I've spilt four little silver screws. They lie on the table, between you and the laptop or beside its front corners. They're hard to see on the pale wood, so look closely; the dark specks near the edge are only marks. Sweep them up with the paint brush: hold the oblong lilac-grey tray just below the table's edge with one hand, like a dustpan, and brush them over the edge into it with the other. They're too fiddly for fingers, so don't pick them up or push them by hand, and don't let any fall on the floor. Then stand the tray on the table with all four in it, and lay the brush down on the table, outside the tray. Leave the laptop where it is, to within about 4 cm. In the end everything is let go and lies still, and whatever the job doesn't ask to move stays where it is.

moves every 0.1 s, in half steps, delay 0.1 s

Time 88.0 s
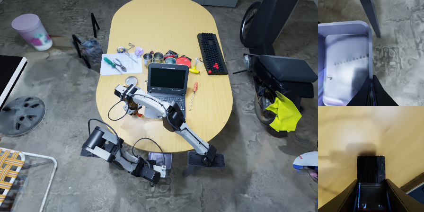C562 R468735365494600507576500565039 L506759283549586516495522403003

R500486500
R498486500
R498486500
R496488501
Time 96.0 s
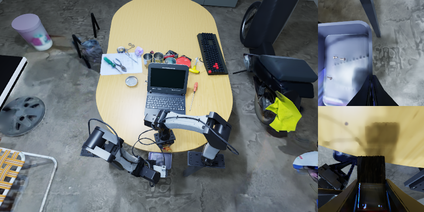C562 R516728309505595468597503523039 L506759283549586516495522403003

R548500556493546491490
R548502556493546491490
R548500554493546491490
R546500554491546493490
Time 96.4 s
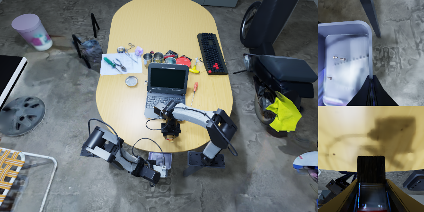C562 R523727321496595468600503496039 L506759283549586516495522403003

R546500554491546493490
R546500554491546495490
R542498555491546495490
R525498535491532495490
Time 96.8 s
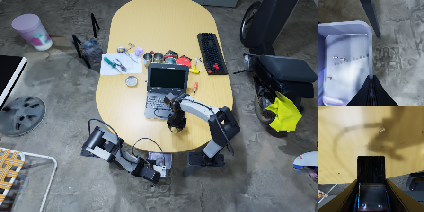C562 R530727331489595470596502470039 L506759283549586516495522403003

R519498534494528497490
R516500530492526497490
R518502532492526497490
R516504530491522495490
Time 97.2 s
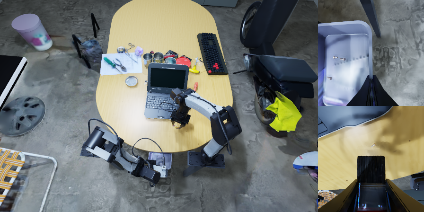C562 R534726338483595472589503455039 L506759283549586516495522403003

R511512523491516495490
R508518515489514495490
R508522513489512495490
R506522515490512497490
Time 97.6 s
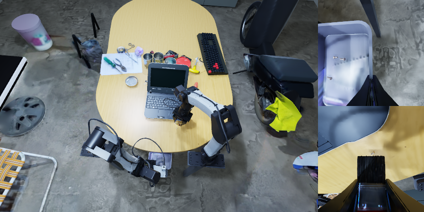C562 R536726341481595474585503448039 L506759283549586516495522403003

R503520510490508497490
R503524506492506497490
R500526502492504497490
R500528500492502497490
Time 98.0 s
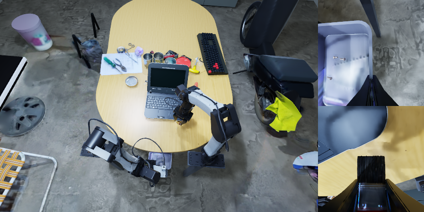C562 R536727343480595475583503444039 L506759283549586516495522403003

R501528496489502495490
R505526491487502496490
R505524489487502494490
R505522489487502494490
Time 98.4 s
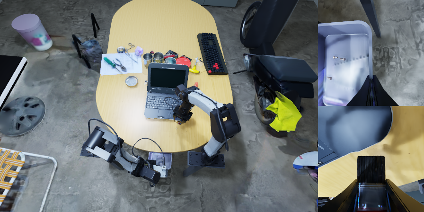C562 R536728344479595476583504444039 L506759283549586516495522403003

R505522489487502494490
R505522489487500496490
R505516489489500495490
R505508491494500497490
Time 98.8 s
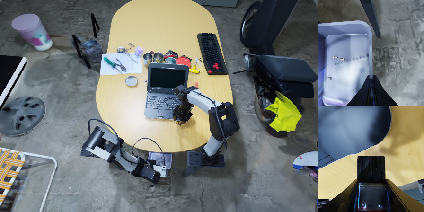C562 R536730344480594473583501444039 L506759283549586516495522403003

R503502494
R503500494
R503500496
R503500496
hold
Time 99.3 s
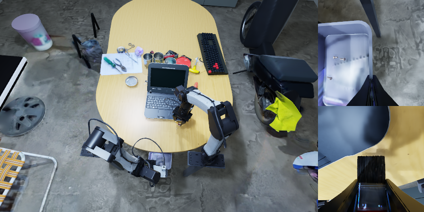C562 R536730343481594472583500444039 L506759283549586516495522403003

hold
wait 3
R500504500
R498508498
R493506493
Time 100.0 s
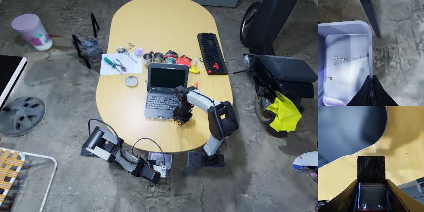C562 R537731343482594471582499443039 L506759283549586516495522403003

R487504490
R475502477
R465500466504498503490
R456496459507496505490
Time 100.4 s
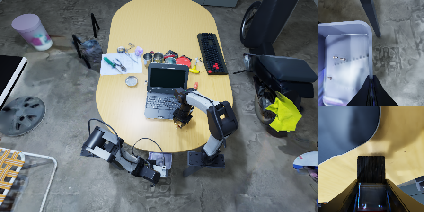C562 R536732339483593468582496443039 L506759283549586516495522403003

R456492457507494505490
R456492459507496505490
R456492459507496505490
R456492457507496507490
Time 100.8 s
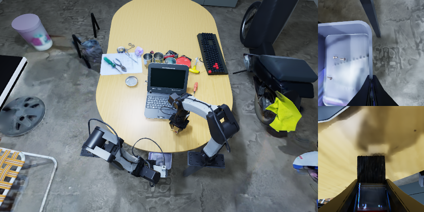C562 R531733331485593467585495447039 L506759283549586516495522403003

R456492457507496507490
R456492457507496507490
R456494457507496507490
R458494457507496507490
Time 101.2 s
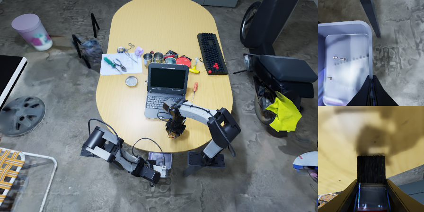C562 R526733323487593467587495451039 L506759283549586516495522403003

R458494455507496507490
R458494455507498507490
R457494453507498507490
R459494453505498507490
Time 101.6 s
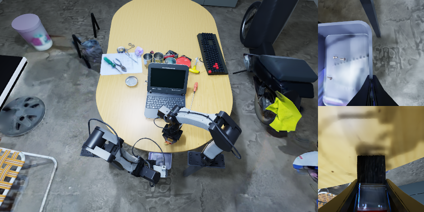C562 R522733315488594467589495454039 L506759283549586516495522403003

R459494453505498507490
R459494451503498510490
R459496449503496510490
R461496453503498510490
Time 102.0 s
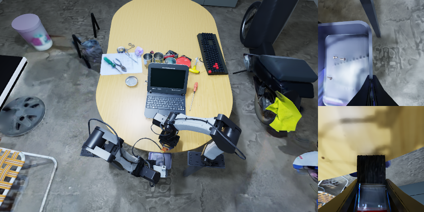C562 R517733306490594467590495457039 L506759283549586516495522403003

R464494456503500508490
R469494464503502508490
R472494469503502508490
R475492479503502508490
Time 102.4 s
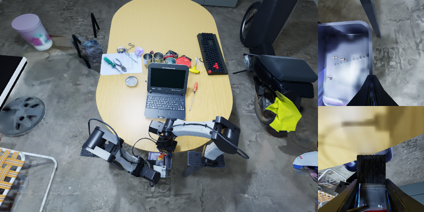C562 R514733300490594467591495459039 L506759283549586516495522403003

R480490485503502508490
R481476492503502510490
R483464496503500510490
R487460510507498509490
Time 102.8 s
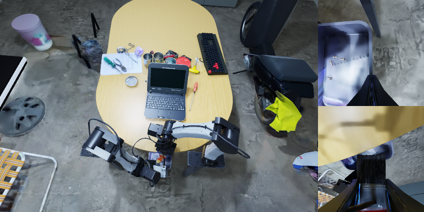C562 R514733297491594467591494458039 L506759283549586516495522403003

R491460521513494508490
R498462545521488505490
R506464558527484503490
R505468556525486503490
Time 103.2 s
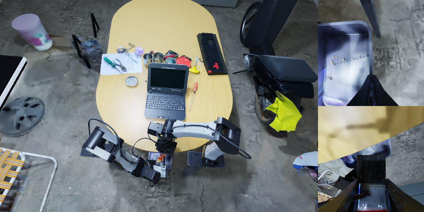C562 R514730299492595469591494460039 L506759283549586516495522403003

R507472552525486503490
R506476546524484501490
R504474546523486503490
R500474544523488505490
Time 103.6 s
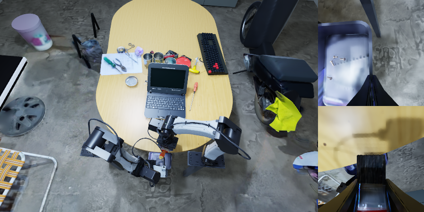C562 R517729305497597476593494464039 L506759283549586516495522403003

R499476540521490505490
R497476535519490506490
R495474535517490506490
R493472535517490506490
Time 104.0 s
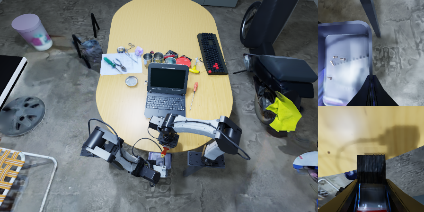C562 R519728309499598481594494467039 L506759283549586516495522403003

R493474535519492506490
R492476529517492506490
R491480523513494506490
R488480520511496509490
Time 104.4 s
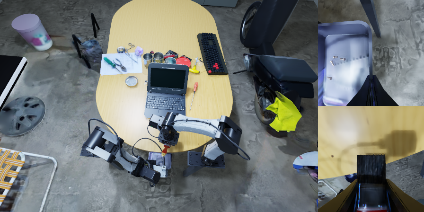C562 R520727311501599484595494470039 L506759283549586516495522403003

R486480518511496509490
R486480516511498509490
R486480516511498509490
R488480514509498509490
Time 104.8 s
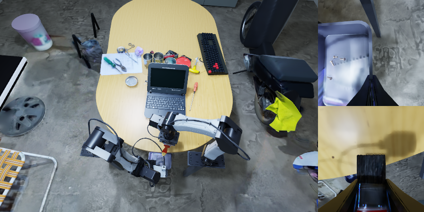C562 R520727312501599485595495470039 L506759283549586516495522403003

R489486510507498507490
R495494505
hold
hold
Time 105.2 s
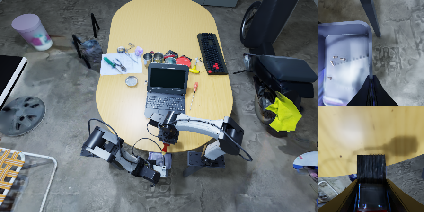C562 R518725314498599489596499471039 L506759283549586516495522403003

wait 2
R505500505504498499490 L499500494
R512502513506498499490 L500500486
R530502528516496498490 L500500470
R548504540522496495490 L500500456
R569508551529496492490 L498486454
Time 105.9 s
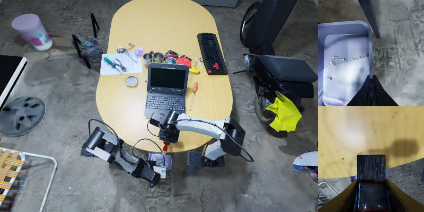C562 R520724316497600494596501472039 L506759281550585516494521402003

R577510560533494490490 L496472466
R563510550527494490490 L494472485504492501498
R559510551527492488490 L496446497504492501498
R557510551527490488490 L496420503502494500498
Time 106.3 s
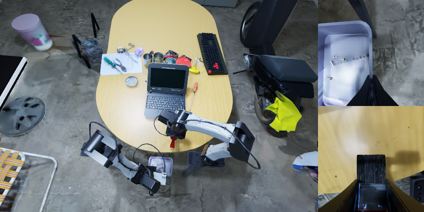C562 R529724324499600508596503473039 L506757274549586515493521403003

R557512547525492491490 L500408502502494498498
R561508552529492490490 L503400504501496496498
R562508556531490490490 L497404510
R555508551529492490490 L488422516
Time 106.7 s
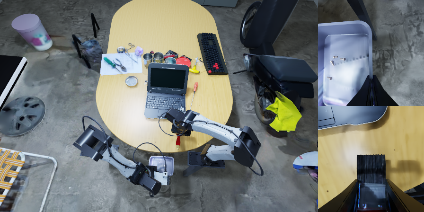C562 R538724331501598521597504476039 L508745273550585515495520402003

R558508555531490490490 L490434530
R560508561533490490490 L492446543
R552506554529492490490 L493460541
R552504558531490490490 L497470555502502502498
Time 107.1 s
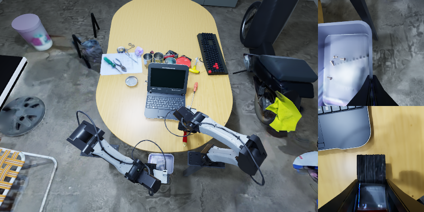C562 R548725338504594534598503479039 L507736276550585516496521402003

R553504564533488490490 L498480563
R548506554529490492490 L495488555500506502498
R548502558531488492490 L497492557500508500498
R547498566533486492490 L501494552500510498498
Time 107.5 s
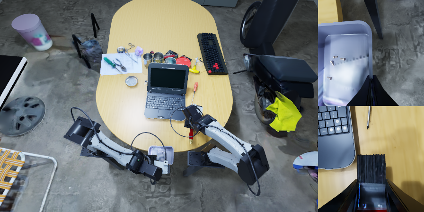C562 R557726345507588546598502482039 L507734286548586518497522403003

R542500559529490494490 L502492544498510498498
R538500561531486494490 L505488550497508496498
R537500568536484495490 L507488552497510496498
R530498559530486498490 L506488544497510496498
